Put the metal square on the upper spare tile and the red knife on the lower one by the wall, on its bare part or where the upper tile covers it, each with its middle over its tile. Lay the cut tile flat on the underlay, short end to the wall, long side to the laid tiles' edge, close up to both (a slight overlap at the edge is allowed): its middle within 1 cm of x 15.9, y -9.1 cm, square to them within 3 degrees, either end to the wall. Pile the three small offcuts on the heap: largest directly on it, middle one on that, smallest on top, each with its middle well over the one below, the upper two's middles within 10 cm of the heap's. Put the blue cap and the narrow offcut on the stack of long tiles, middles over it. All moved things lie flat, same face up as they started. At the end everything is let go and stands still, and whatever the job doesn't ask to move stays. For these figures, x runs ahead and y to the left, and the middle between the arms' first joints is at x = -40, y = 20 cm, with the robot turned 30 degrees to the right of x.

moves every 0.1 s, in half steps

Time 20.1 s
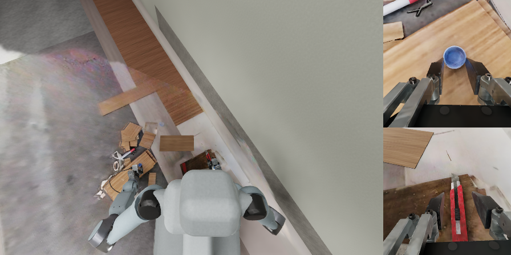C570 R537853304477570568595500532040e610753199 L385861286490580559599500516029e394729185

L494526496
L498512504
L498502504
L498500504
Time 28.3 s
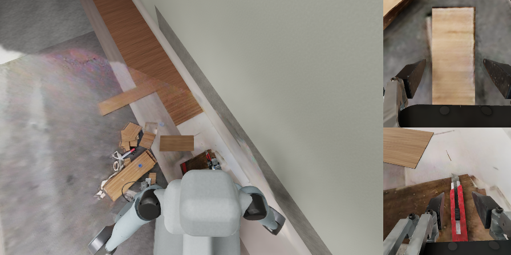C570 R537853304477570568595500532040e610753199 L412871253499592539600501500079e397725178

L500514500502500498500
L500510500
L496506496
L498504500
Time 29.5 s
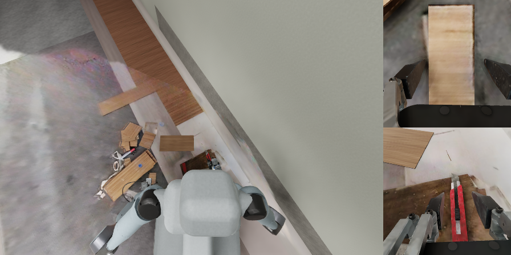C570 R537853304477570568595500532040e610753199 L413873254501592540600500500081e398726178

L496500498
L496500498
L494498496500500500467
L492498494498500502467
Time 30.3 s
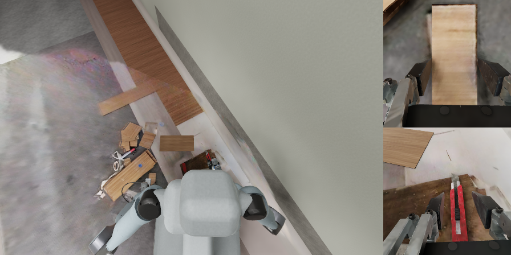C570 R537853304477570568595500532040e610753199 L411872253499592540600501500062e397726178

L500500498500500500514
hold
L500500500500500500496
L500500500500500500490
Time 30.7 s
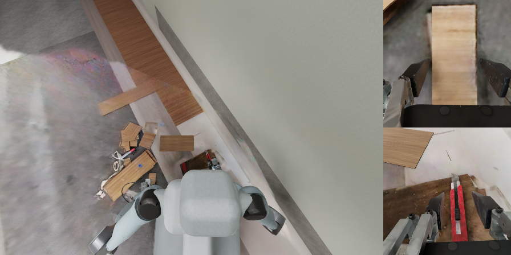C570 R537853304477570568595500532040e610753199 L411872253499592540600501500067e397725178

L500500500500500500491
hold
hold
hold
L500482500500500500486
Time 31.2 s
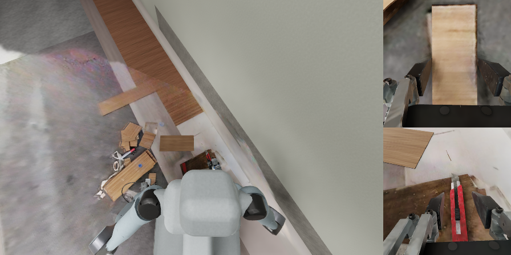C570 R537853304477570568595500532040e610753199 L411872252499592540600501500062e397724177

L500462500500500500486
L492424506500500500487
L484396512500500500487
L454420530502480500487
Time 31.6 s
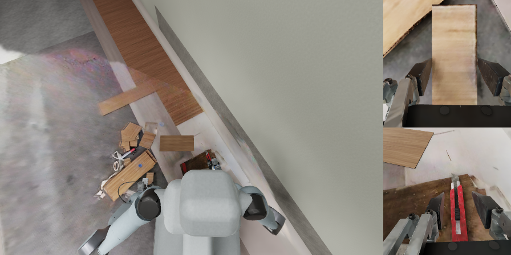C570 R537853304477570568595500532040e610753199 L408857254498592539600501504062e393714176

L430456539502456500490
L406482545500446500490
L397492553502446500490
L385494561504446502490e542568494
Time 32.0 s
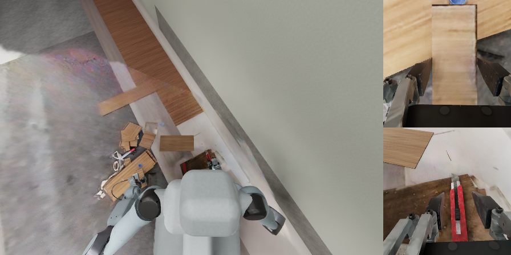C570 R537853304477570568595500532040e610753199 L389854261484592535591500541062e398718173

L387498557502446502490e540578504
L399504553502450502490
L414508547502456502490
L448530525502474500490
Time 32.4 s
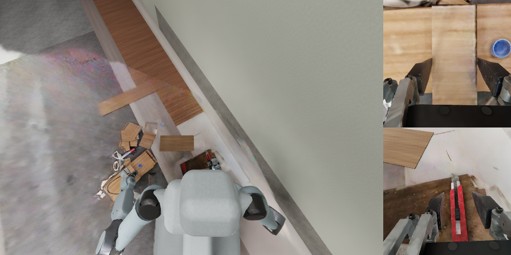C570 R537853304477570568595500532040e610753199 L371856270473592528573501568062e404732176

L476546516502492500490
L494544500
L500530498e494510516
L500514502e492502508
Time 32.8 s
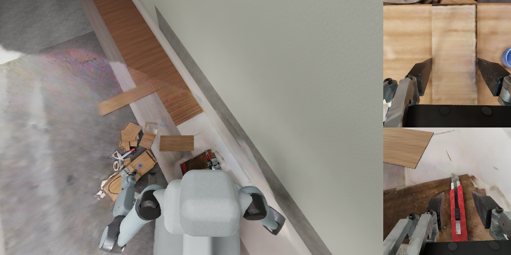C570 R537853304477570568595500532040e610753199 L369863271472592528571500570062e404737180

L500504502
hold
hold
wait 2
L500500502500500500515
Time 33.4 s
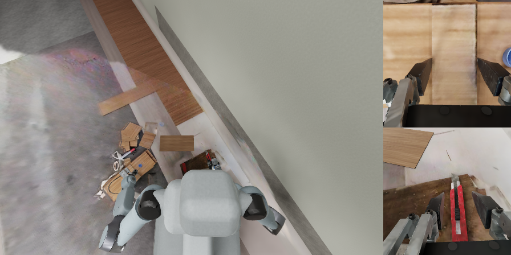C570 R537853304477570568595500532040e610753199 L369863271473592527571500570063e403737180

L500500502500500500515
L498500500500500500512
hold
hold
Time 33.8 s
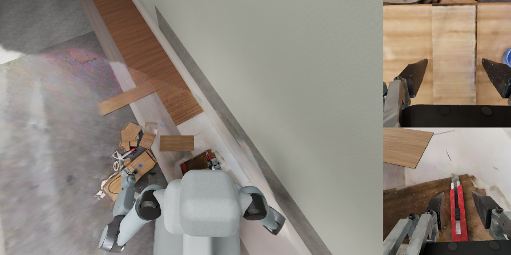C570 R537853304477570568595500532040e610753199 L369863271473592528571500570075e403737180

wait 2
L502480502
L502458504
L511454552504492504505
L525462596506482504505
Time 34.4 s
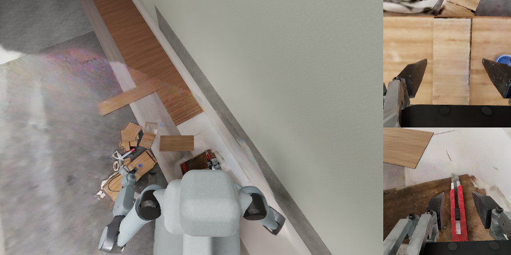C570 R537853304477570568595500532040e610753199 L369856276469592526568502574078e404738182

L545478634508478502508
L543492638508476502506
L547502638510476502508
L543504634508476502506
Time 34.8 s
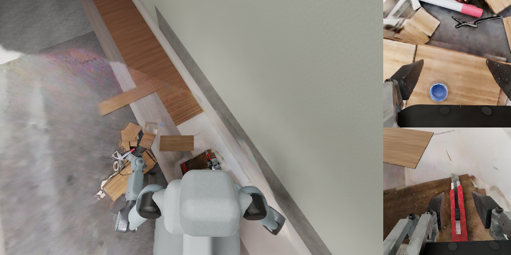C570 R537853304477570568595500532040e610753199 L377855302462589524553500585087e413756199

L543504632506476502509
L539500634506474504506
L541504632506474504509
L541506632508476502506
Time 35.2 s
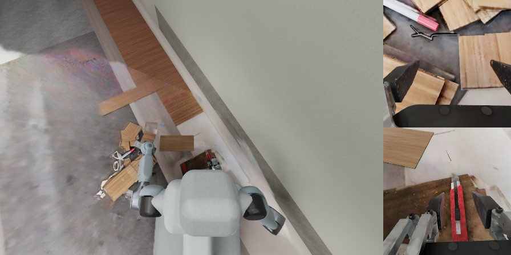C570 R537853304477570568595500532040e610753199 L385855329455587520537497593096e424769224

L531532602504482502506
L523558572502486502500
L512560528498492500500
L506546504
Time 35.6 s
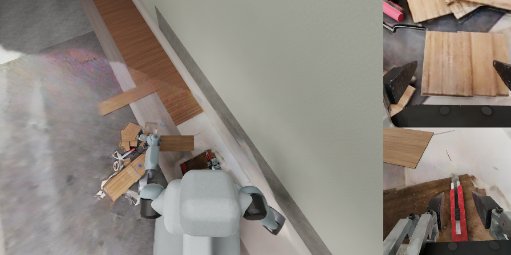C570 R537853304477570568595500532040e610753199 L388864342453586518529495596100e431771241

L498524496
L504508498
L504500502
L502498504
L502500504
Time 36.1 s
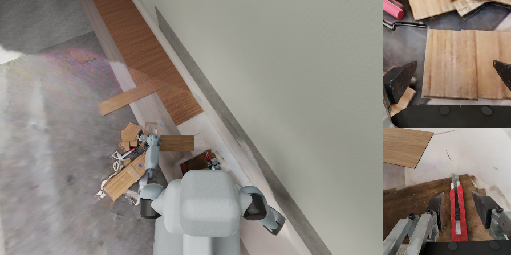C570 R537853304477570568595500532040e610753199 L388866341453587518529496596100e431771242

L502500502
L504500500
hold
hold
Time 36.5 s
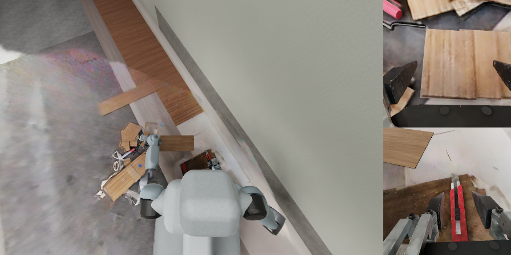C570 R537853304477570568595500532040e610753199 L388866341453587518529496596100e431771242

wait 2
L498514494500502500500
L498526490
L496536488
L498538492
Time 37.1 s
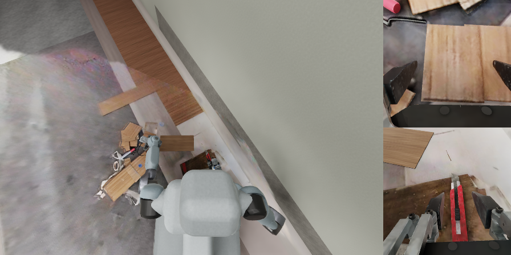C570 R537853304477570568595500532040e610753199 L388871340453586519530496595100e432771242

L500526498
L500516500
L500506504e490496504
L500502504e488496502
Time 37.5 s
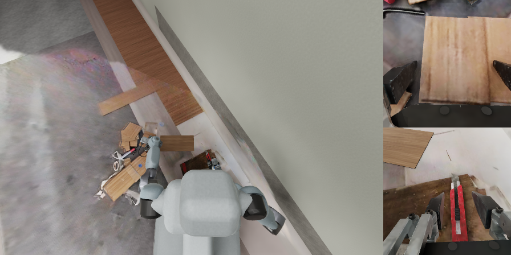C570 R537853304477570568595500532040e610753199 L389874340453587518530496595100e432771244

L498498502500502502470
L500496500500502500470
L502498498500500500478
L500502492500500500487
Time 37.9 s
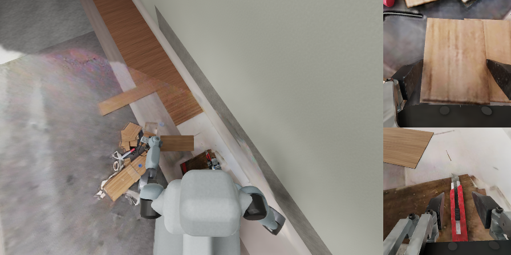C570 R537853304477570568595500532040e610753199 L389873341453586519530496595085e431770244

L500502494500500498487
L500502496500500498487
hold
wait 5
L498480498
